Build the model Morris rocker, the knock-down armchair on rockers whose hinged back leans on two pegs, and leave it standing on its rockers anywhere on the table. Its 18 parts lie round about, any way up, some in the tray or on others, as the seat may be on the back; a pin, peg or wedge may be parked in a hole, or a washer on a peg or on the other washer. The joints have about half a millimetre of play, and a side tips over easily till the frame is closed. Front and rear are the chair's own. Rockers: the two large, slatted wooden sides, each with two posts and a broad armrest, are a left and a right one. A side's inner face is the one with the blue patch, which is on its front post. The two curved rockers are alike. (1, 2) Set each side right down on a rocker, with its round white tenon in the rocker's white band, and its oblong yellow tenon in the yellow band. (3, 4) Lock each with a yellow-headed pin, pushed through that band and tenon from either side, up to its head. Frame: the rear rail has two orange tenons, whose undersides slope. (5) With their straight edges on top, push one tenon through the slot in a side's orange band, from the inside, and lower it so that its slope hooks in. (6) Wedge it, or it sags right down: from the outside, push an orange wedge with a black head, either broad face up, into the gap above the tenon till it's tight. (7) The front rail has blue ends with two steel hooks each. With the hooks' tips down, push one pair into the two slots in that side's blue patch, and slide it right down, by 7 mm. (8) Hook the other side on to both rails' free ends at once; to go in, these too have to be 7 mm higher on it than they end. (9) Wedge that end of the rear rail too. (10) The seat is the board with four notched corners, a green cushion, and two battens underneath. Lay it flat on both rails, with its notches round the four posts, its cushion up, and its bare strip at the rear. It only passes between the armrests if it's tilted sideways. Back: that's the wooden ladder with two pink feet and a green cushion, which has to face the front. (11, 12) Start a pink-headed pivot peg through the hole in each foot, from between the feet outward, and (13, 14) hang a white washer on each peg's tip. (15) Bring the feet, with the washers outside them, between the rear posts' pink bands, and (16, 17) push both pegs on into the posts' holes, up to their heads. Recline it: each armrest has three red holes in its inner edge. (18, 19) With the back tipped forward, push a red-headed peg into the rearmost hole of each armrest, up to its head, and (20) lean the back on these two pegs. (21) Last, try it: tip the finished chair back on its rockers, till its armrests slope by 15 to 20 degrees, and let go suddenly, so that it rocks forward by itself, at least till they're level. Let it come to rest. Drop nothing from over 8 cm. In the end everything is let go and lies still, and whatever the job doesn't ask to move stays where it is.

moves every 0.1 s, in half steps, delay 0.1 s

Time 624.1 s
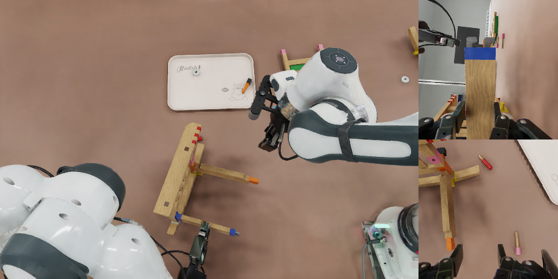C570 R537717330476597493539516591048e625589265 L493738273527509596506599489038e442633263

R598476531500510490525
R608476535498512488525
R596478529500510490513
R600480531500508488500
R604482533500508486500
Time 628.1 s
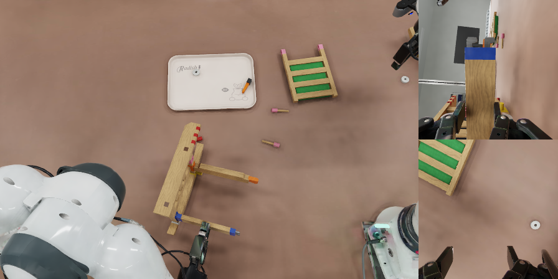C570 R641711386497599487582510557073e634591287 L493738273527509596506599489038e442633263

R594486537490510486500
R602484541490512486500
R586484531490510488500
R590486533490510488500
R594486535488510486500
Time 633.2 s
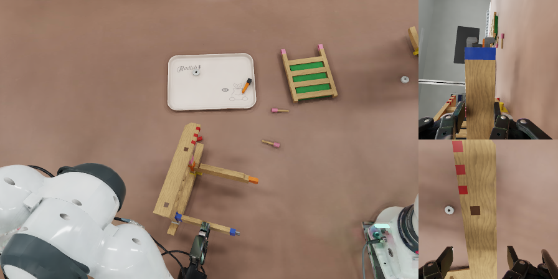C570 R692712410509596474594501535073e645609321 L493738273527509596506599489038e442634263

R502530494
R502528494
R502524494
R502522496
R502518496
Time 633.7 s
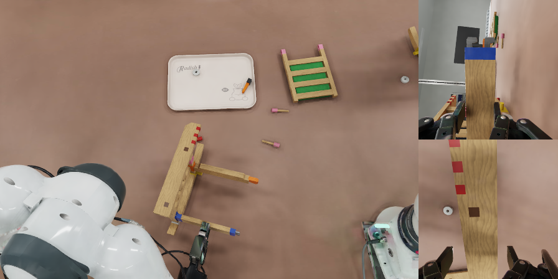C570 R692715409509596474594501535073e645609322 L493738273527509596506599489038e442634263

R502516498
R502514498
R502514498
R502514498
R502514498
R500512496
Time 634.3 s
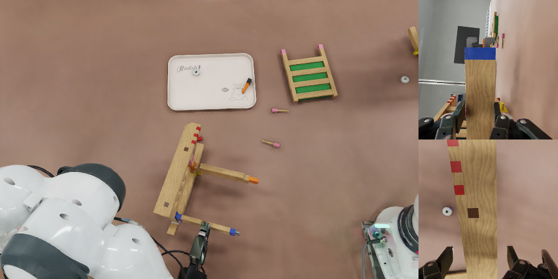C570 R693716409509596475594501535073e645609322 L493738273527509596506599489038e442634263

R500506496
hold
R500494498
R500492498
R500492498
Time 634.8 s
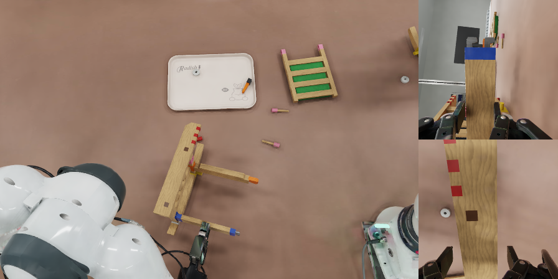C570 R693718409509597475594500535073e645609321 L493738273527509596506599489038e442634263

R500492498
R500494498
R498494498
R498498496
R498500496
R498502496
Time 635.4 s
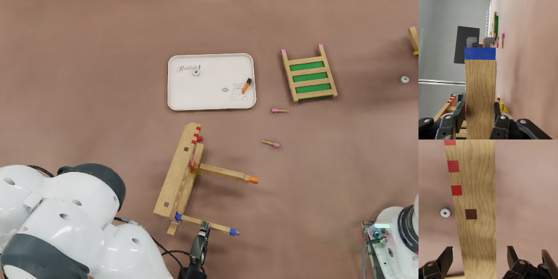C570 R693717409509597476594500535073e645608321 L493738273527509596506599489038e442634263

R498502498
hold
hold
hold
R498500500500500500460
R498500500500500500460
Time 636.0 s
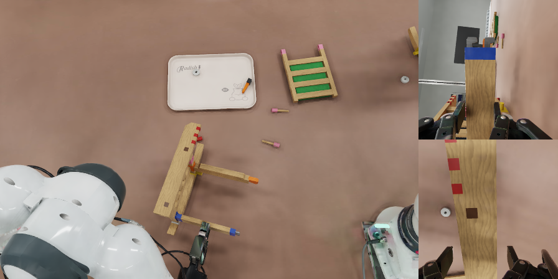C570 R693717409509597476594500535073e645608321 L493738273527509596506599489038e442634263

R498500500500500500460
R498500500500500500460
R498500500500500500460
R498500500500500500460
R498500500500500500460
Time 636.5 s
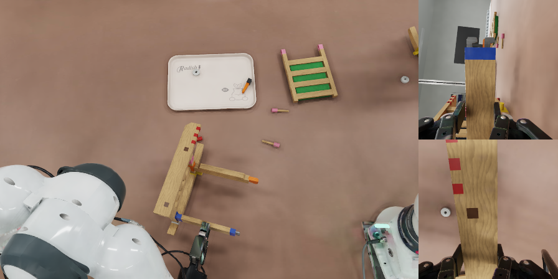C570 R693717409509597476594500535044e645608321 L493738273527509596506599489038e442634263

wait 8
R498492500
R498486500
R498468500
R498450498
R486436488500502500490
R474428478498504500490
R454442462498506500490
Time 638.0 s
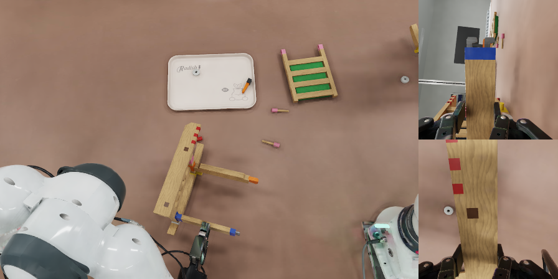C570 R691711408509597476593501536044e644606318 L493738273527509596506599489038e442634263

R436458446498510498490
R434474442498512496490
R428484434498514496490
R430486434498514494490
R432488434500514494490
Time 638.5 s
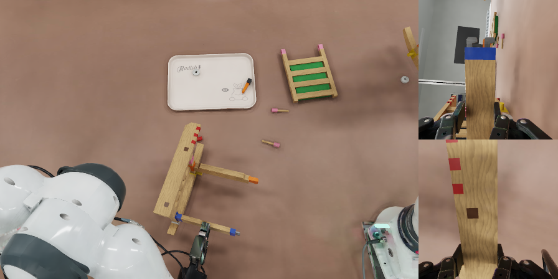C570 R678707398506596473595503532044e640600309 L493738273527509596506599489038e442634263

R454488454502512492490
R454488456504510492490
R452486454504512492490
R444488450502512490490
R456486462502510490490
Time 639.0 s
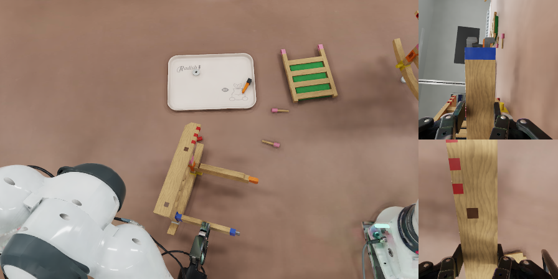C570 R666708388504596471597504526044e638595300 L493738273527509596506599489038e442634263

R452484462504510490490
R448484460504510490490
R442484454504512490490
R456484466504510490490
R454482464506510490490
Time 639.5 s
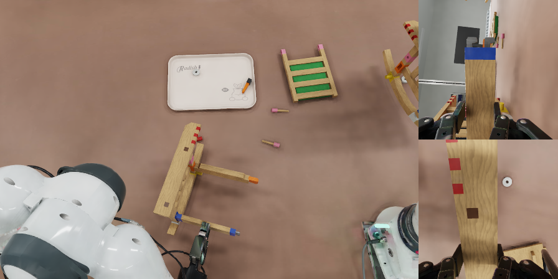C570 R654708378503595469598503521044e636592291 L493738273527509596506599489038e442634263

R450482462506510490490
R442482456504512490490
R454482468506510492490
R450482466506510492490
R446482464506512492490
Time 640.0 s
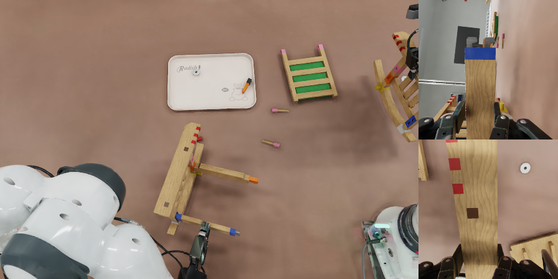C570 R644708369504595469598502518044e635590283 L493738273527509596506599489038e442634263

R436482458506514494490
R448482470506512494490
R442482468506514496490
R436482466506514498490
R424482460506516498490
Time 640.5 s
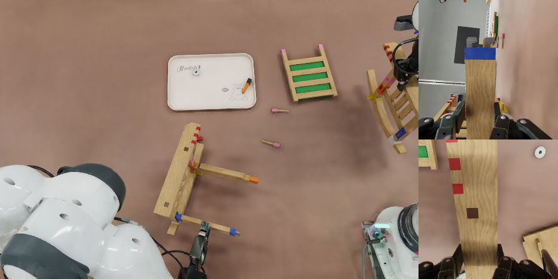C570 R634709360506594467599499514044e634589275 L493738273527509596506599489038e442634263

R436482472506514498490
R434480468506516498490
R430478466506516500490
R422480457506518500490
R436478470506514500490
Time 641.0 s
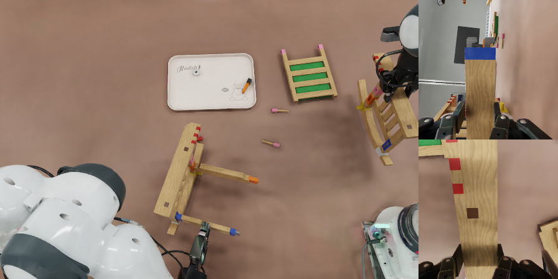C570 R623709351505594467600498509044e634589268 L493738273527509596506599489038e442634263

R432478466506514498490
R428478464506516498490
R418478457504518500490
R434478468504514500490
R434478466504514500490
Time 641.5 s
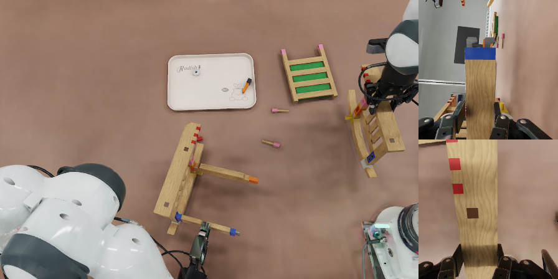C570 R611710342504594466600497504044e635589261 L493738273527509596506599489038e442634263

R430476462504516500490
R418476455504518500490
R434476466504514498490
R432476464506514498490
R428476460504516500490
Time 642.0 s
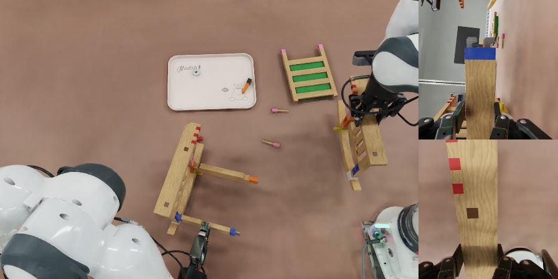C570 R601710333503594466600496500044e635590256 L493738273527509596506599489038e442634263

R416476453504518500490
R432476466504514500490
R430476464504514500490
R424476462504514500490
R414476453504516500490
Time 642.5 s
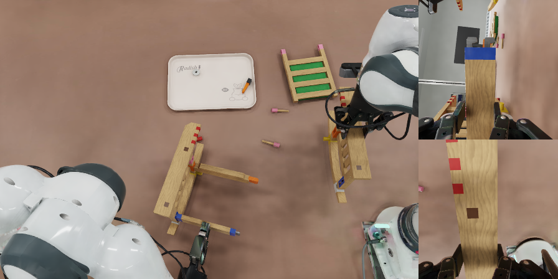C570 R590710324502594465600496494044e636591252 L493738273527509596506599489038e442634263

R430476466504514500490
R426476464504514500490
R422478461504516500490
R412478455504518502490
R426478466506514502490
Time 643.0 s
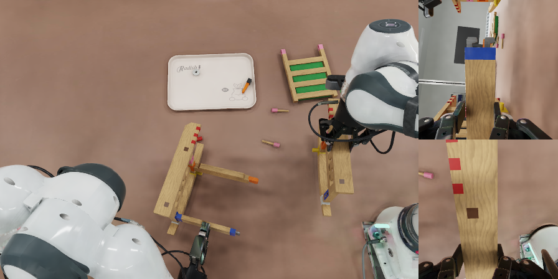C570 R578710315502593464599494489044e637591250 L493738273527509596506599489038e442634263

R424480464506514502490
R420480461506516502490
R410480453504516502490
R424480466504514502490
R420478461504514502490
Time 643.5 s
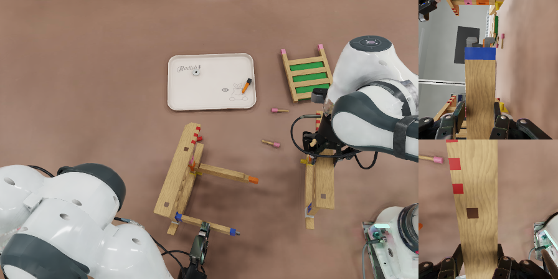C570 R568710305501593464599493485044e638592249 L493738273527509596506599489038e442634263

R414478459502516502490
R402476453502516502490
R416476463502514502490
R408476461502514502490
R400476459500514504490
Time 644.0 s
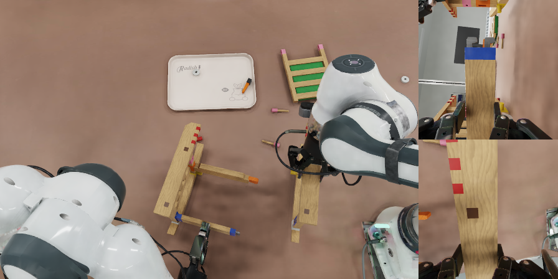C570 R559710297500594466598493480044e638592248 L493738273527509596506599489038e442634263

R388476451498516504490
R404476463498512502490
R402484463496512502490
R400488467494512502490
R402492471492512502490
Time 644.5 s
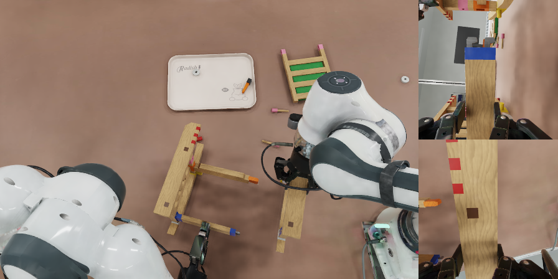C570 R549710290498595468597493475044e637592248 L493738273527509596506599489038e442634263

R404500479492510502490
R410504487492508502490
R418502491492508504490
R424502496492506504490
R430500498492506504490
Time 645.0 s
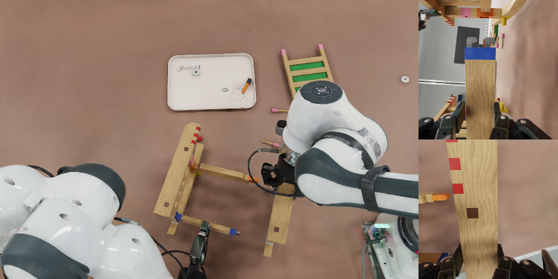C570 R542714288498594467596493473044e632590253 L493738273527509596506599489038e442634263

R432498498494506504490
R434496498494506502490
R438492498494506502490
R440492498494506502490
R440494502496506502490
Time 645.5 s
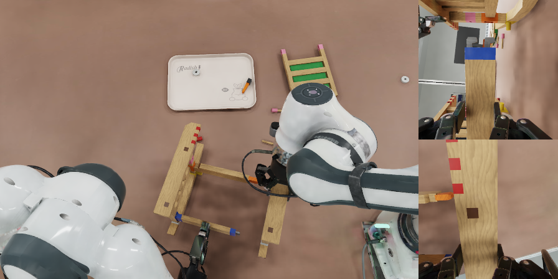C570 R540716288498594466596493473044e629590257 L493738273527509596506599489038e442634263

R440494502496506502490
R444492502496506502490
R448490502496506502490
R450490502496506502490
R452488502496504502490
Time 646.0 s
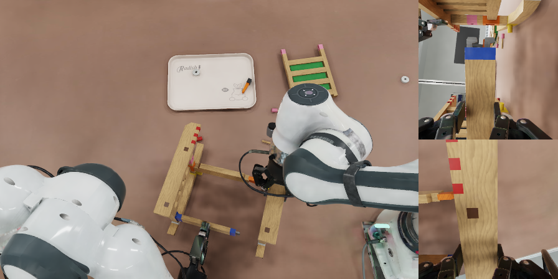C570 R538717288497594466596493473044e627590259 L493738273527509596506599489038e442634263

R452486502496504502490
R456488502
R466490506
R478492508
R492494508
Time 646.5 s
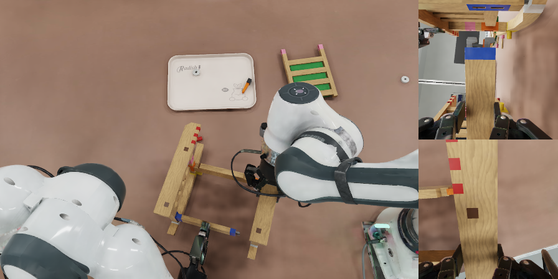C570 R532716288496593464595493471044e625590262 L493738273527509596506599489038e442634263

R502496504
R508496500
R510498498
R510496498
R510496498
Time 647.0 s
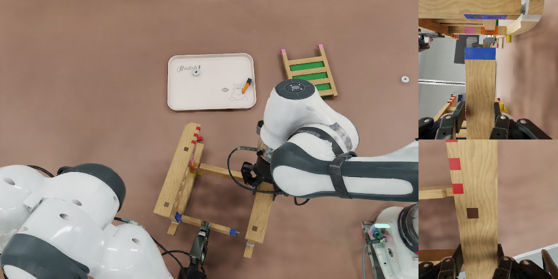C570 R531716288495593463595493471044e624590263 L493738273527509596506599489038e442634263

R510496500
R510496500
R510496500
R510496500
R510498500
R510498500
R508500500
R506502500
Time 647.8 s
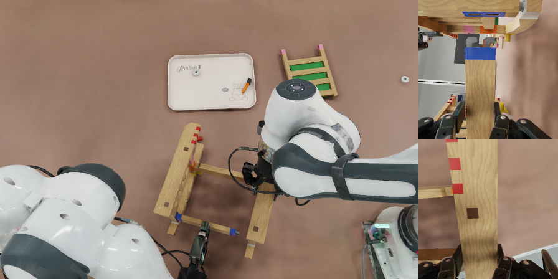C570 R532715288496593464595493471044e624590262 L493738273527509596506599489038e442634263

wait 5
R496500502
R494500502
R490500504
R488500504
R484500504
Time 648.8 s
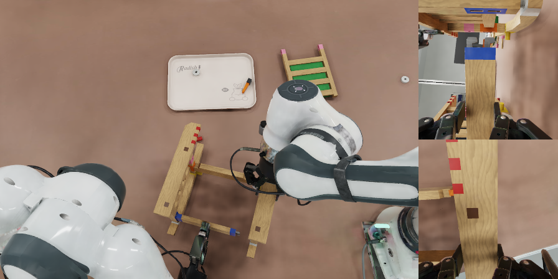C570 R533715288496593465596493471044e625590261 L493738273527509596506599489038e442634263

R480500506
R478500506
R474500506
R474502506
R472502506
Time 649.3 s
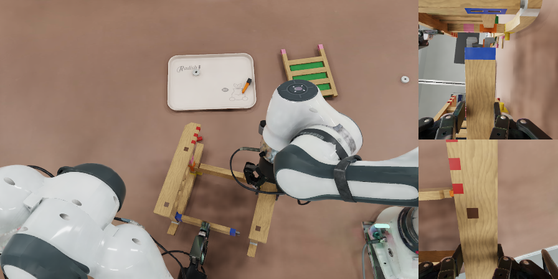C570 R533715289496594465596493472044e625590261 L493738273527509596506599489038e442634263

R472504506
R472506506
R472508504
R470510504
R470510502
R470510502
R470508500
R468506500
R468506500
R470504500
R470504502
R472504502
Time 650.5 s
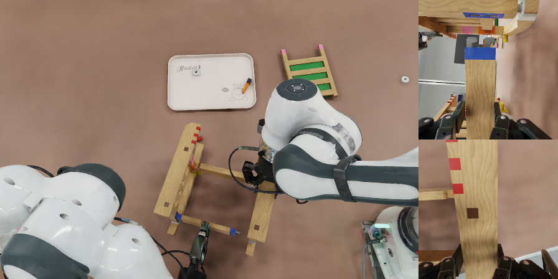C570 R531714289496594466596494472044e625590262 L493738273527509596506599489038e442634263

R472506504
R474506504
R474508504
R474510504
R474512504
R472514504
R472514502
R470514502
R470512502
R470510500
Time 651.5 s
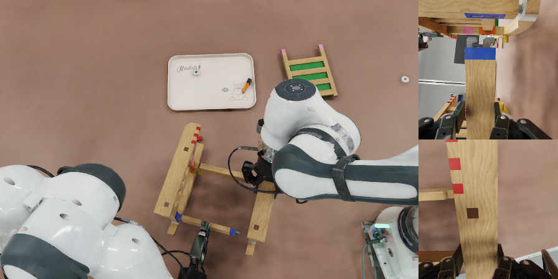C570 R532715289496594466596494472044e624590262 L493738273527509596506599489038e442634263

R468508500
R468506500
R472506498
R478504498
R480504500
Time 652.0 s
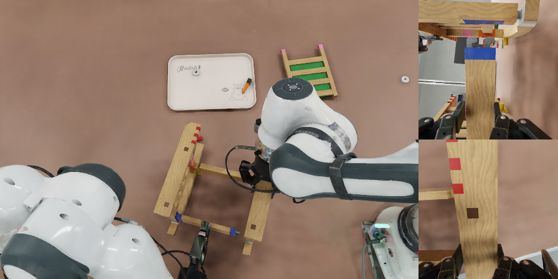C570 R530715289496594466596494472044e623590263 L493738273527509596506599489038e442634263

R482504500
R482506500
R480508500
R480510500
R480510500
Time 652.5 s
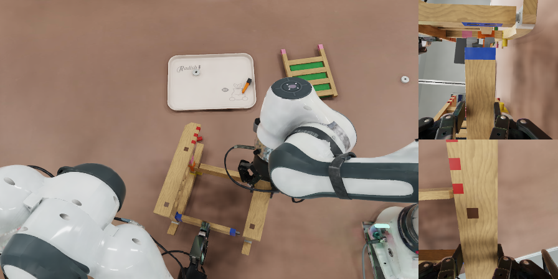C570 R529714290496594466596494472044e623590264 L493738273527509596506599489038e442634263

R480510500
R480510502
R480510502
R482508500
R484506500
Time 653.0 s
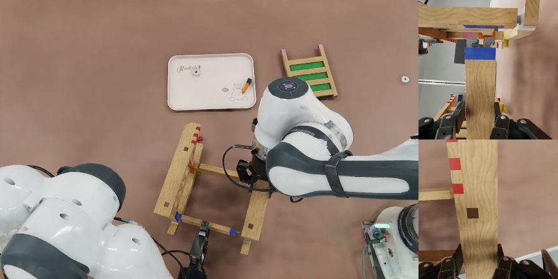C570 R528715290496594465596493471044e622590265 L493738273527509596506599489038e442634263

R484504502
R484504502
R486504502
R488504500
R492502500
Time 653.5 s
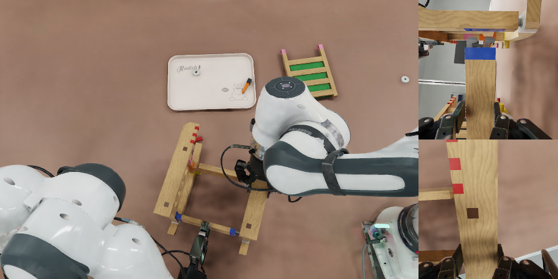C570 R526716290496593465595494471044e621590267 L493738273527509596506599489038e442634263

hold
R506500498
R508498500
R508498500
R508498500
R508498500
R508498500
R508498500
R508498500
R508496498502498498490
R506492494
R502492494500496498490
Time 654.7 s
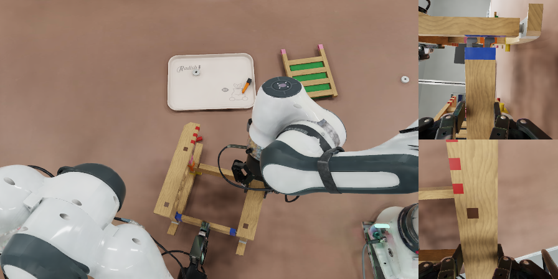C570 R526716290496593464596493472044e620590268 L493738273527509596506599489038e442634263

R498488494
R498488496
R496488498
R496490498
R496490498
